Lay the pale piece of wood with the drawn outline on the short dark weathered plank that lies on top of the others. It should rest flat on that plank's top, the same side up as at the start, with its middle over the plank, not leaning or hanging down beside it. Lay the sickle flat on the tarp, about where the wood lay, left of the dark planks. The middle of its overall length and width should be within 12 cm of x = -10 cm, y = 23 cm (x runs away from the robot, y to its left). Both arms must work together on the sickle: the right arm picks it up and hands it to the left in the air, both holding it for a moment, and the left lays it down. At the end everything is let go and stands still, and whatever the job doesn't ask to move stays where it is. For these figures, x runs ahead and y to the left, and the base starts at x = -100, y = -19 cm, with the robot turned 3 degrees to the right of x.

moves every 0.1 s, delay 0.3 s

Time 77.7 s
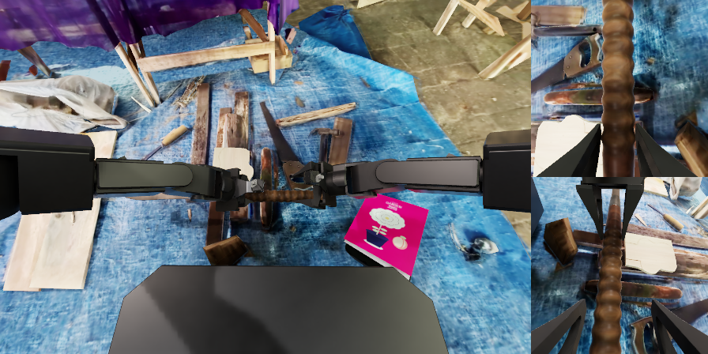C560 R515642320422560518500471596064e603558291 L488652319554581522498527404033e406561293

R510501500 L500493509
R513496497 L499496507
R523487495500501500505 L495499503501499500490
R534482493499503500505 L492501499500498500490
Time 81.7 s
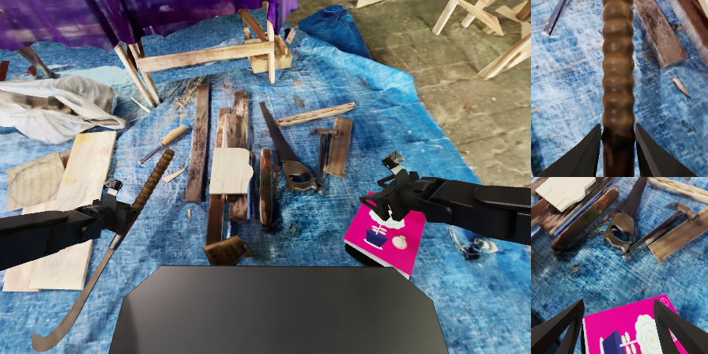C560 R562637316459577550577500564068e630548264 L396671318516580557596502471033e379562261

L472528488496490500490
L480524489497494501490
L484525487497497502490
L487526488498498502490
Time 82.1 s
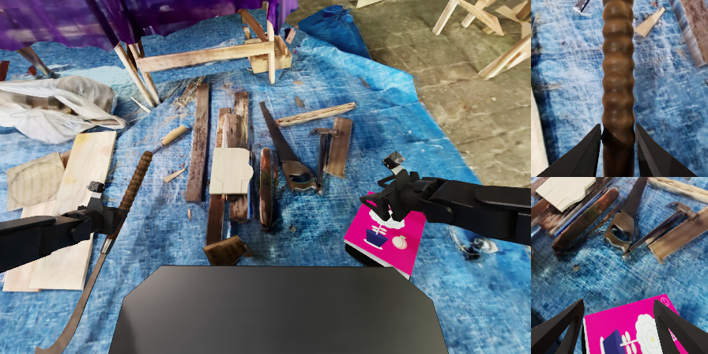C560 R562637316459577550577500564068e630548264 L385677318510581557599499485033e381566260

L484526488498497503490
L488525486497498502490
L490521486497498502490
L487519487498498503490
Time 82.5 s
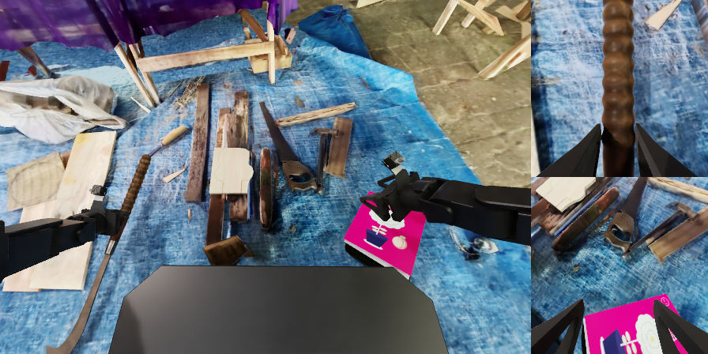C560 R562637316459577550577500564068e630548264 L384684318508582557599499487033e386572262

L488516487498499502490
L488514486497499502490
L489513486498499503490
L489514486498499502490
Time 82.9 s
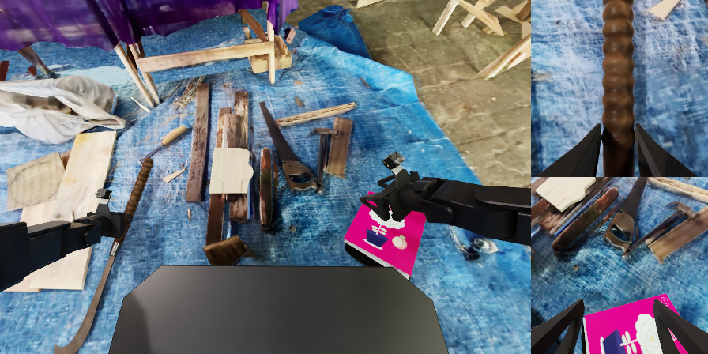C560 R562637316459577550577500564068e630547264 L384688319509582557599498487033e391577264

L491515485497499502490
L491515485497499503490
L492512485497499502490
L490510485497499502524
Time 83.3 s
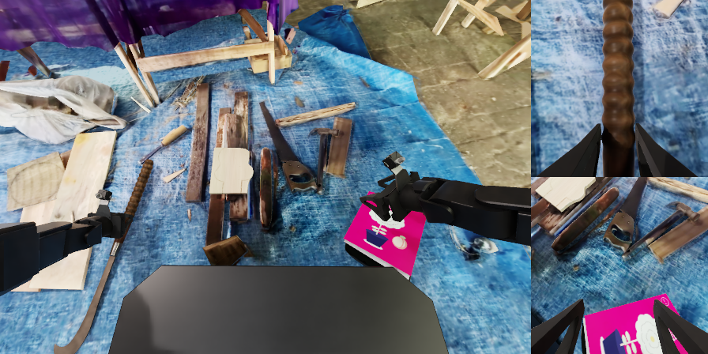C560 R562637316459577550577500564068e630547264 L383690319508581557599499488032e394579265

L491509485498500502524
L491509485498500502522
L494511483496500501505
L497511483496500501500
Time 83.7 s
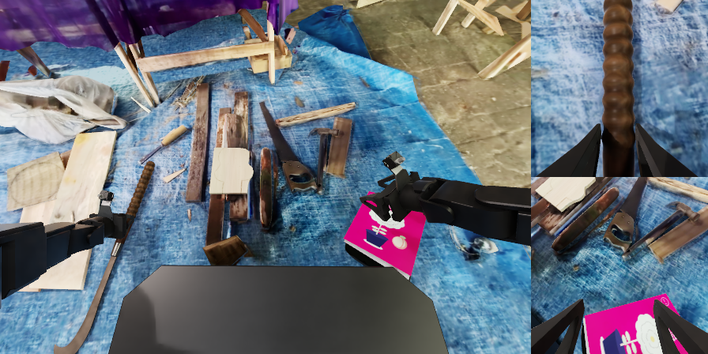C560 R562637316459577550577500564068e630547264 L383691319507581559599499488050e395581266

L499510485497500501500
L501509488
L500505494
L500502499
